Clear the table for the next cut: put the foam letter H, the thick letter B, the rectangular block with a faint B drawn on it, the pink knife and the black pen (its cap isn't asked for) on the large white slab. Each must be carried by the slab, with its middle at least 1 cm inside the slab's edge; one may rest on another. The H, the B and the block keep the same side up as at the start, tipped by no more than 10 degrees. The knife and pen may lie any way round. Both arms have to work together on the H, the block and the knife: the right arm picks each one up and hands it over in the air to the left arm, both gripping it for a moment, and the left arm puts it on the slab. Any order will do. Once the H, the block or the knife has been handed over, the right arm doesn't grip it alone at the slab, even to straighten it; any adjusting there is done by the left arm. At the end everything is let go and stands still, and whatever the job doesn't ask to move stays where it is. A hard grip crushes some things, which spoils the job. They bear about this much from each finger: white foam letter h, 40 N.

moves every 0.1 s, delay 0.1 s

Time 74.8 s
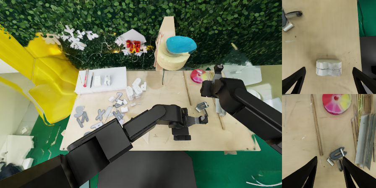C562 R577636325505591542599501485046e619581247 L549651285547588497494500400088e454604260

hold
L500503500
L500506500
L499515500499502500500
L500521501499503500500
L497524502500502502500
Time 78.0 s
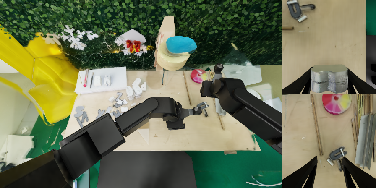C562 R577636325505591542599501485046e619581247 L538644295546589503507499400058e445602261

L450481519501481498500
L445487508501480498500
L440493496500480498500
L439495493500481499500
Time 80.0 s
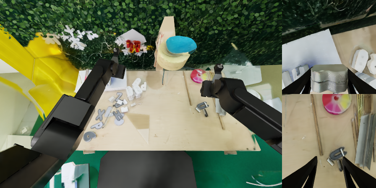C562 R577636325505591542599501485046e619581247 L467645361512587548597500475058e430597266

L503522501
L505515500
L507508500
L507504500
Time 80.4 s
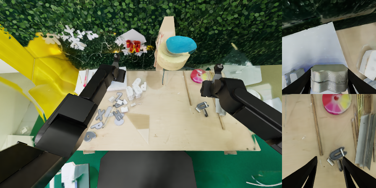C562 R577636325505591542599501485046e619581247 L466654361511588546597500477058e432596268

L507501501
L507499501
L507499501
L508498501
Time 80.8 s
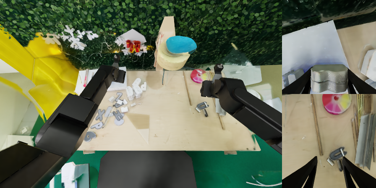C562 R577636325505591542599501485046e619581247 L465655361511588546597500477058e432596268

L508498501
L506499501
L503499500
hold
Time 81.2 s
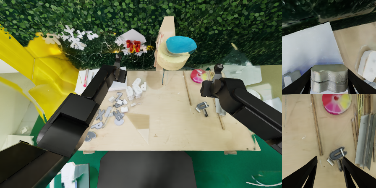C562 R577636325505591542599501485046e619581247 L467654362512588546597500476058e433596268

hold
L500499500500500500521
L500499500500500500521
L500499500500500500513
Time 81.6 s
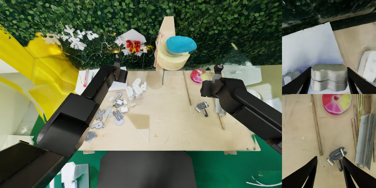C562 R577636325505591542599501485046e619581247 L467654362511588546597500476076e433596268

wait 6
L500498500
L500496500
L500488499
L499480499
L498467497
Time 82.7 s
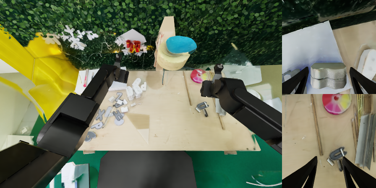C562 R577636325505591542599501485046e619581247 L468651361512589545597500476077e432597267

L494463491
L487468477
L482473468
L480482454
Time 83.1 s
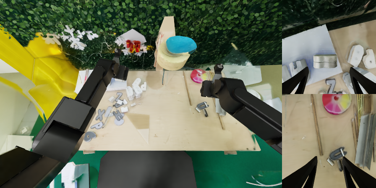C562 R577636325505591542599501485046e619581247 L467640353511589545597500475077e428599260

L480487447
L479490443
L479490443
L479488448
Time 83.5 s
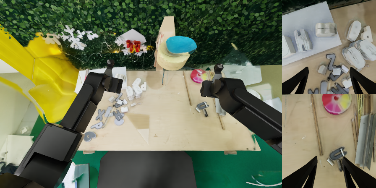C562 R577636325505591542599501485046e619581247 L461638331512589545597500475077e420603241

L481488451
L485490464
L488492475
L491494490
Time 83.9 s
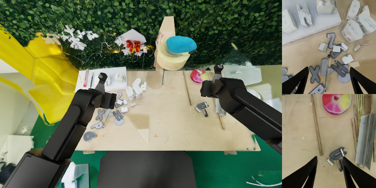C562 R577636325505591542599501485046e619581247 L458637316512588545597500475077e415602226

L492494498
L493497499
L493498499
L493498499
L493498499
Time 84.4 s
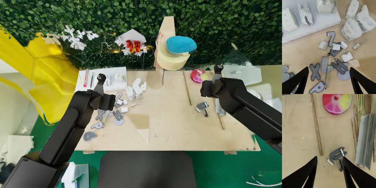C562 R577636325505591542599501485046e619581247 L457635315512588546597500475077e414602224

L495498498
L498499499
hold
hold
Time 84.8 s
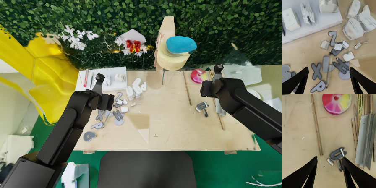C562 R577636325505591542599501485046e619581247 L456635315512588546597500476077e414602224

hold
hold
hold
hold
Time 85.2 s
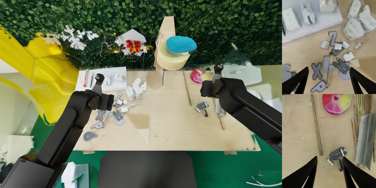C562 R577636325505591542599501485046e619581247 L456635315512588546597500476077e413602224

hold
hold
hold
hold
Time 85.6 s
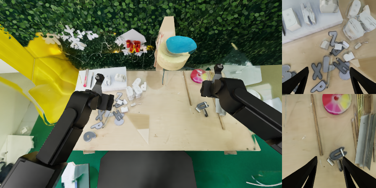C562 R577636325505591542599501485046e619581247 L456635315512588546597500476077e413602224

hold
hold
hold
hold
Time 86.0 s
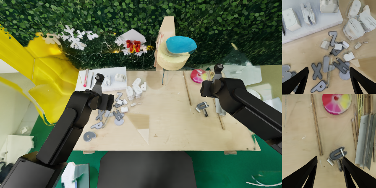C562 R577636325505591542599501485046e619581247 L456635315512588546597500476077e413602224

done
